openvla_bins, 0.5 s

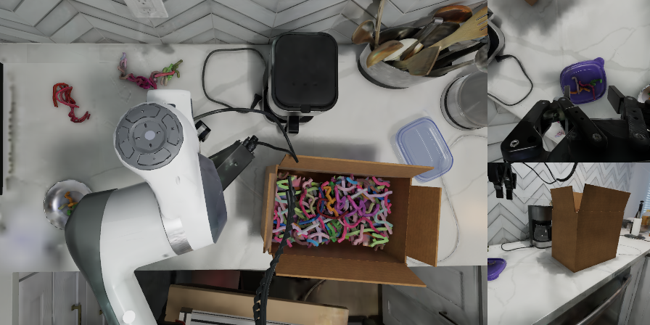R -121 -12 685, -6 3 100, -70 71 -6, 55. Camera 967, 3 -3 -100

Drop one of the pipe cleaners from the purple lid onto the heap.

96 121 156 127 128 122 162
